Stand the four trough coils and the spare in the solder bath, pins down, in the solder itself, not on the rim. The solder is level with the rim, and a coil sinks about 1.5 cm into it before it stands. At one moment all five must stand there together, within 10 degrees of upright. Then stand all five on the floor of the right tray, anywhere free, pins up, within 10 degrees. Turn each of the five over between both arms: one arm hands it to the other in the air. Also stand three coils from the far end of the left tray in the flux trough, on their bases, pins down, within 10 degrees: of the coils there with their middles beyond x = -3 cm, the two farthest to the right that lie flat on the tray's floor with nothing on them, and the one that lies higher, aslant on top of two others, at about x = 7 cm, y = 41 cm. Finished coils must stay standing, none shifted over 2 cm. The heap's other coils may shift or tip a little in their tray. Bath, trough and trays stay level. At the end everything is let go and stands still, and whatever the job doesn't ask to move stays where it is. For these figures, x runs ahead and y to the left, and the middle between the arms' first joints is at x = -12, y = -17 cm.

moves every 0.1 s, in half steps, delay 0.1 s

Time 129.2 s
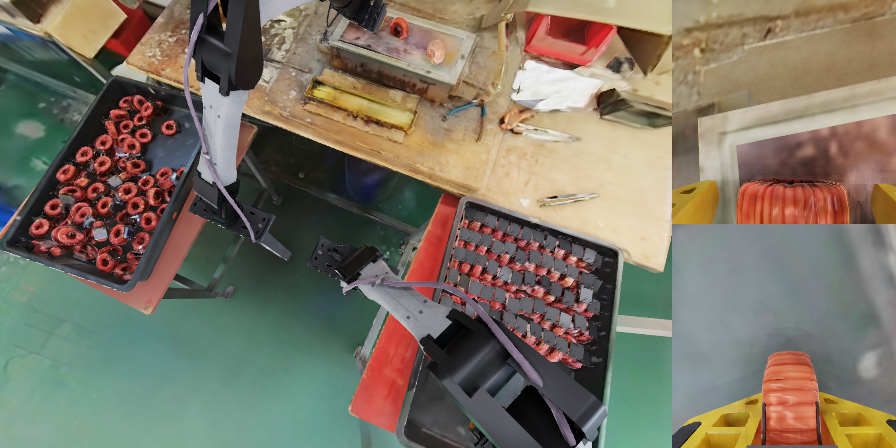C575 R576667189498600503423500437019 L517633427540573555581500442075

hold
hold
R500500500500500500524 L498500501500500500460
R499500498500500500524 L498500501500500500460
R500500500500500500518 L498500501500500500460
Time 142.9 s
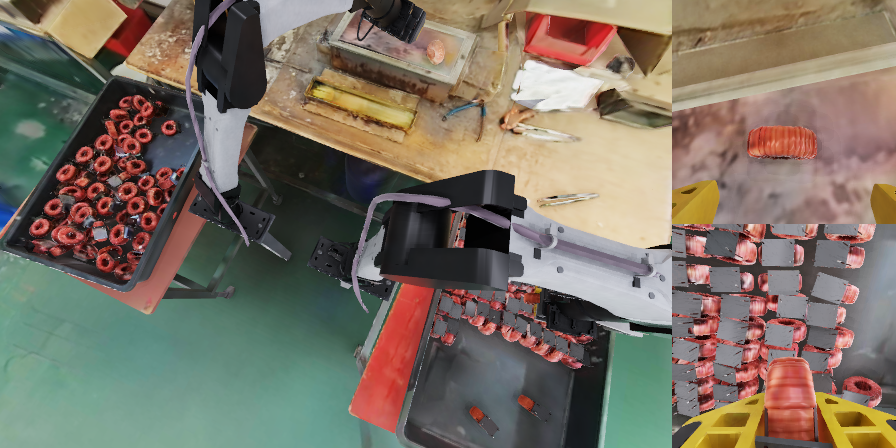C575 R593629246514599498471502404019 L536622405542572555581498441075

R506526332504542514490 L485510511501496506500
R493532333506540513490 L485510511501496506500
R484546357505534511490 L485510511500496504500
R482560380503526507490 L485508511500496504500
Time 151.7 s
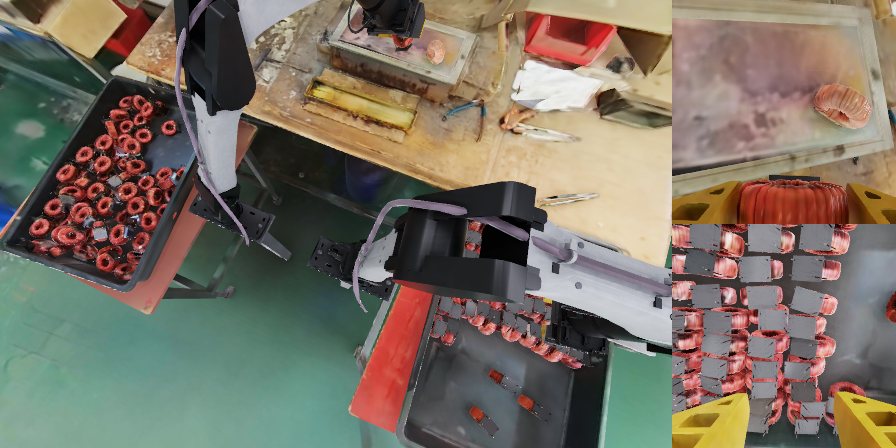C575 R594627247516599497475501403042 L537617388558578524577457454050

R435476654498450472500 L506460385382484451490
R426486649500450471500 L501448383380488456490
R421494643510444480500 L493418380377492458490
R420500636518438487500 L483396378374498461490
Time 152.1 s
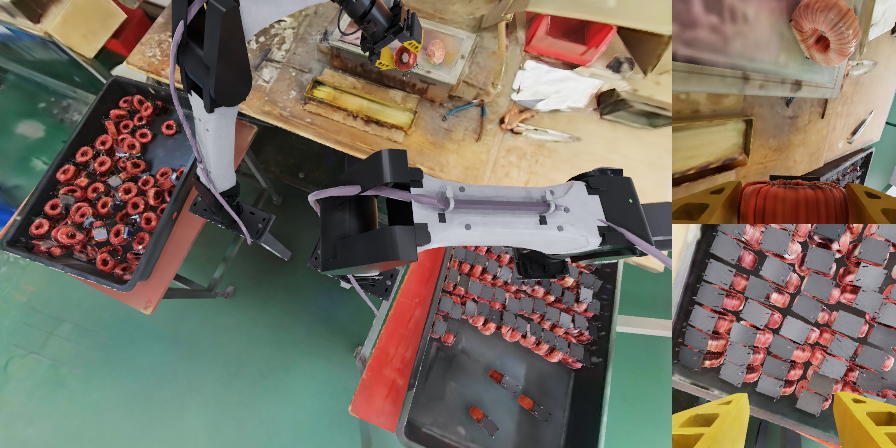C575 R583625273531595503505501400042 L538619376572568488568427496050

R425496638531430501500 L472382383380502465490
R426490649543418513500 L465380391388508468490
R421474653556410520500 L466394412412510477490
R417458658565406525500 L470408430433510480490
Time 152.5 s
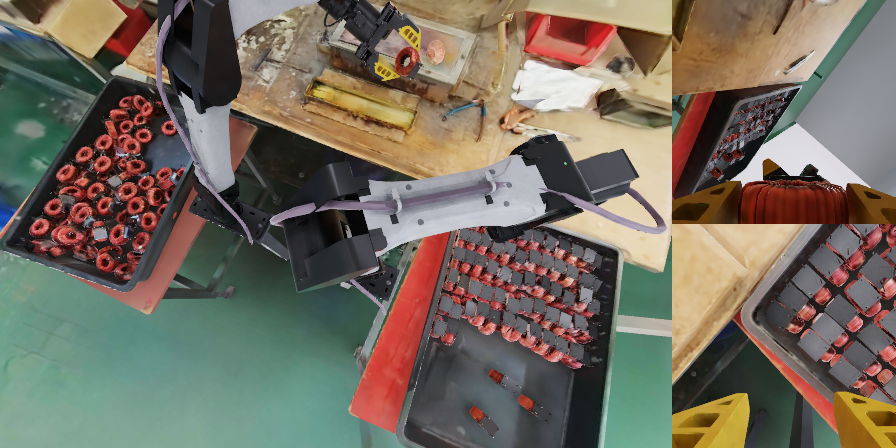C575 R571626293523594526540516410042 L535608364582542460556428540050

R417428660575406520500 L483448459459504493490
R417406658585410518500 L493480481478500501490
R412384649595416515500 L497488488488500503490
R411368641602420516500 L495488489492500502490
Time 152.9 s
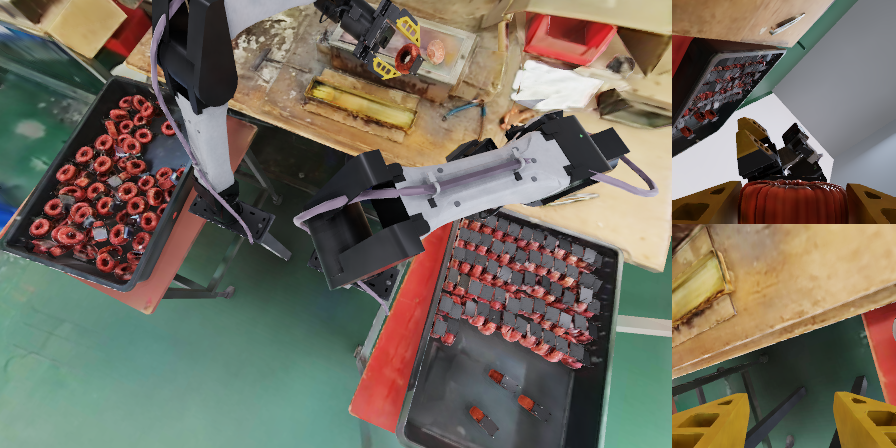C575 R561621312493584555565545439042 L534604361582531453555434552050

R419364626602434515500 L497488488492500502490
R431366613598448512500 L498488490494500501490
R437388597579464509500 L498488490494500501490
R438408584563474508500 L496490491494500501490
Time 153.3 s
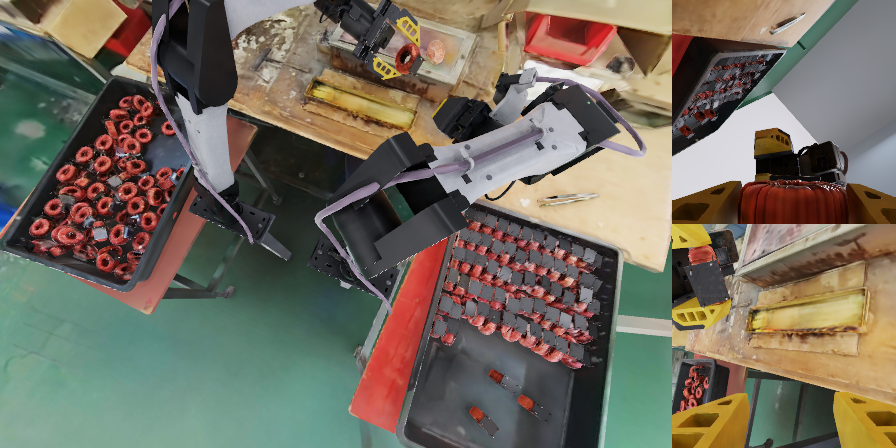C575 R549608331462552577572569489042 L534604361582531453555435552050

R436434567541482512500 L498490490
R429456546521488521500 L498490490
R437466527508494523500 L498490490
R449474513500496524500 L498490490
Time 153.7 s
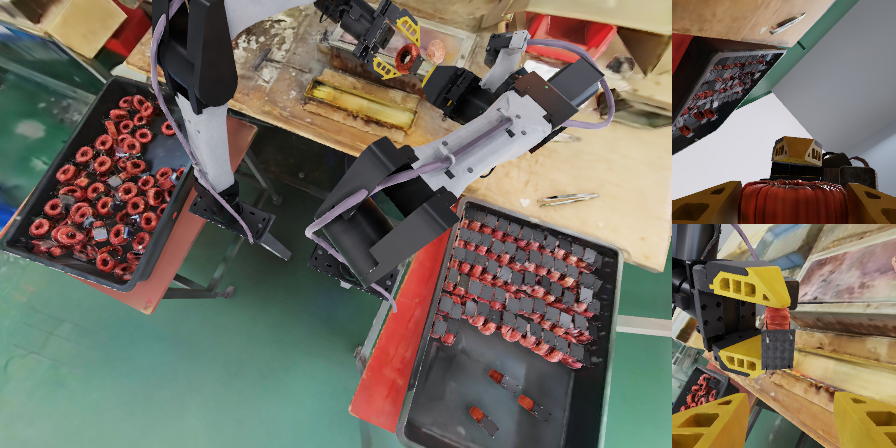C575 R544599345455531583576563517042 L534604361582531453555435553050

R471490505496500520500 L498492490
R489504501493502514500 L498492490
R491504500496500511500 L496492491
R491500500499500507500 L496492491
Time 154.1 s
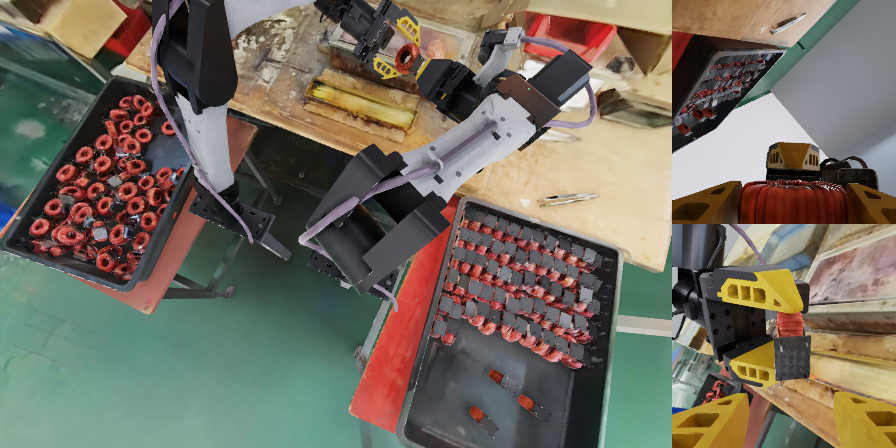C575 R541599347453529583571569516042 L534604361582531453555436554050

R490500498498498505500 L498492490
R490498498498498505500 L496492491
R490496498 L496492491
R491494500 L496492491
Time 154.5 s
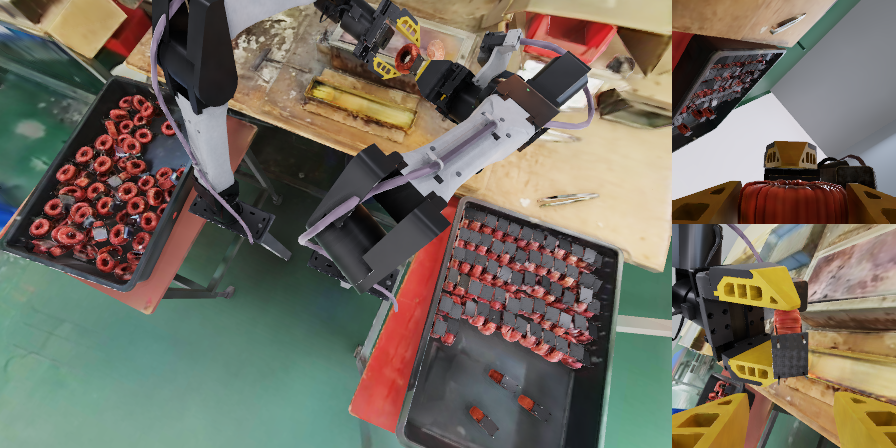C575 R540599347453529583570570514042 L534604361582531453555436554050

R491494500 L498492490
R491494500 L496492491
R491494500 L496492491
R491494500 L498492492
R491494500 L498492490
R491494500 L496492491
R492494502 L497492493
R492500510502498504512 L497496495
R490506520503498505512 L499500498500500500490
R479514532500496509506
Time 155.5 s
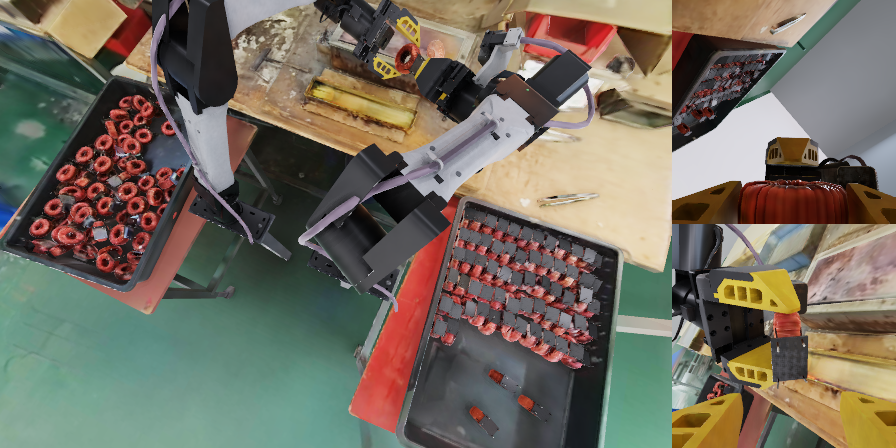C575 R541599348454529584571569515051 L534604361582531453555436554050

R469520538495498513500
R462524551492498512500
R458530557491502513500
R465528547489504514500
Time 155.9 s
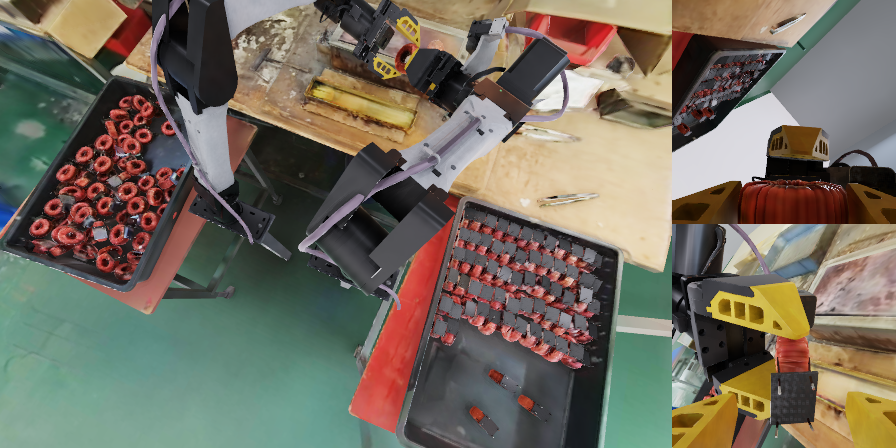C575 R537601355451526583571567521054 L534604361582531453555436554050

R474528534485506516500
R487522519488506512500
R492516512492504506500
R494512507495502504500
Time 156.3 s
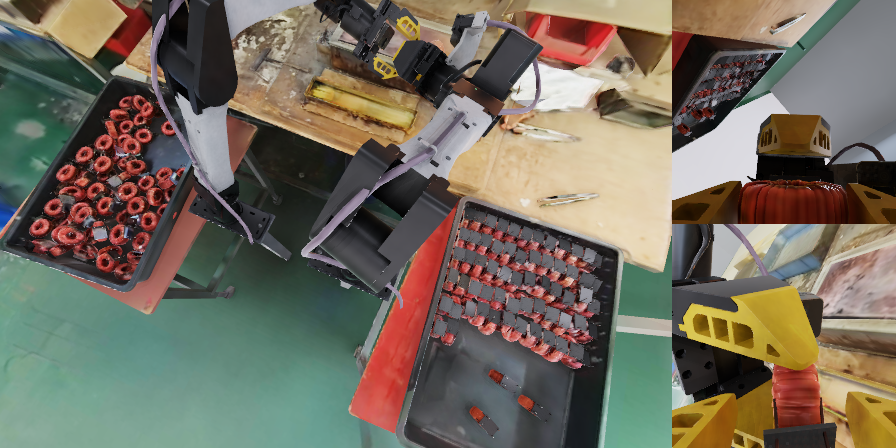C575 R533603361451527583569570518054 L534604361582531453555436554050

R494510505
R493508503
R493508503
R493508503
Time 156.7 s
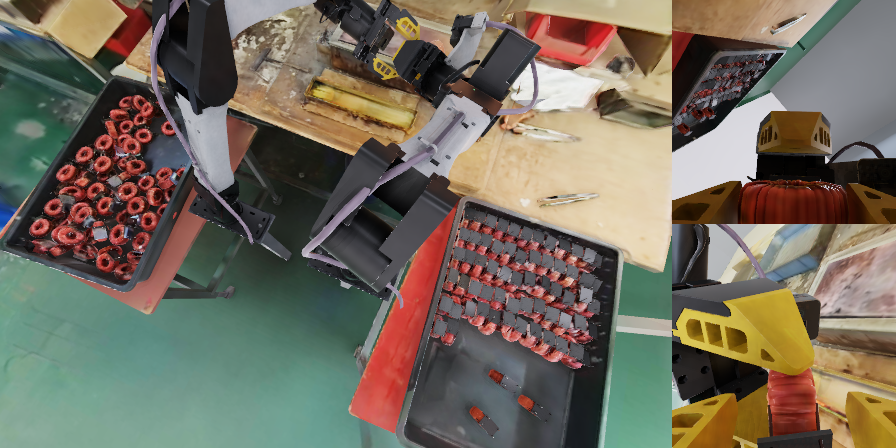C575 R533604361452527583568571517054 L534605361582531453555437554050

R493508503
R493508503
R493508503
R495508503
R495508503
R494506501
R494506501
R494506501
R494506501
R494506501
R495504503
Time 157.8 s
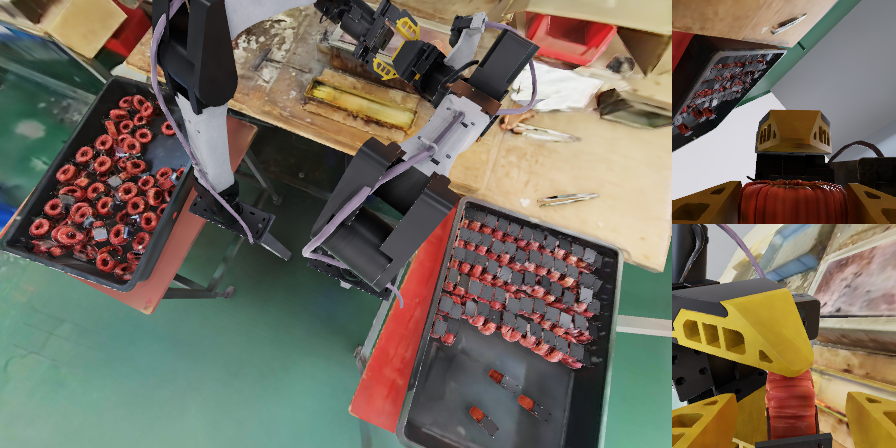C575 R533604362451527583568572516054 L534605361582531453555437554050

R496502502
hold
hold
hold
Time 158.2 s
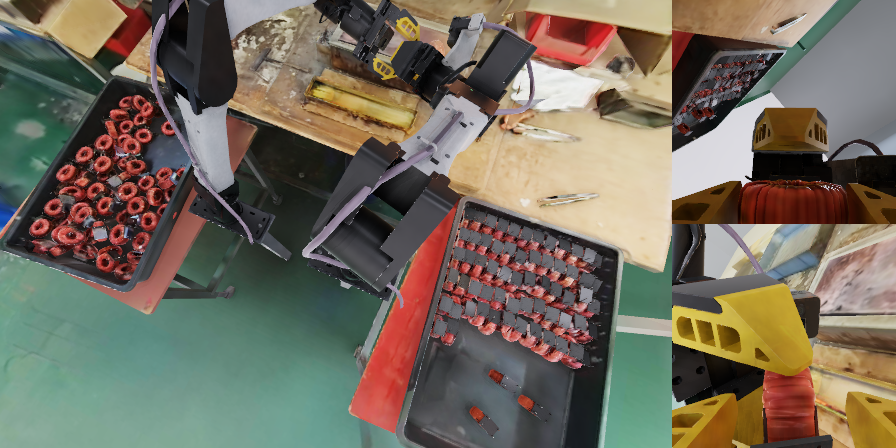C575 R532605362451527583568572516054 L534604361582531453555436554050

hold
hold
R500500500500500500460
R500500500500500500460
R500500500500500500468
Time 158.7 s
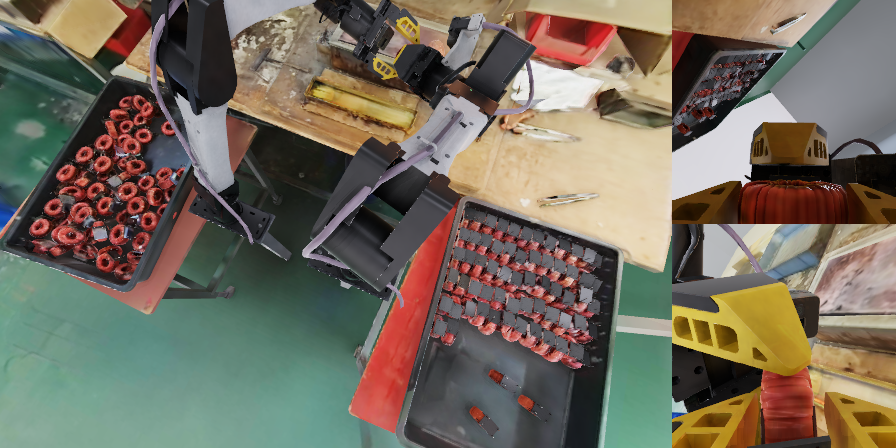C575 R532605362451527583568572516026 L534604361582531453555436554050

R503500501499500498482
R503502501499502498482
R503500501499502498482
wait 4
L501500502500500500527
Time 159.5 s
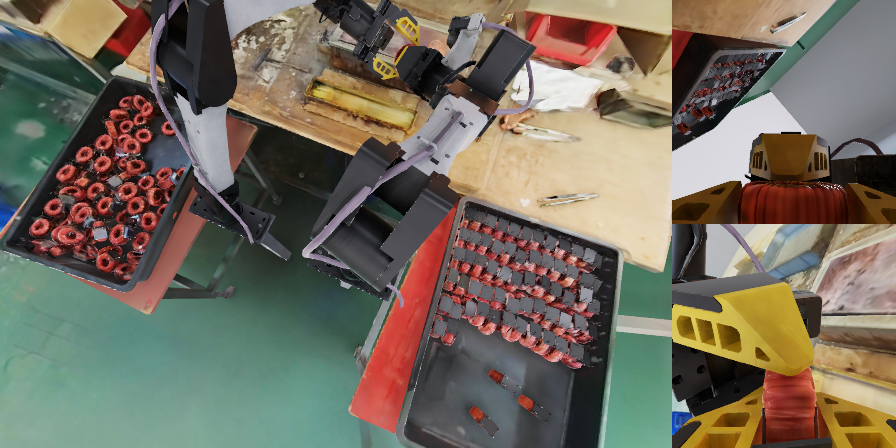C575 R532605362451527583567572517019 L534604361582531452555436554050

L501500502500500500527
L501500502500500500523
R497496499
R495494498
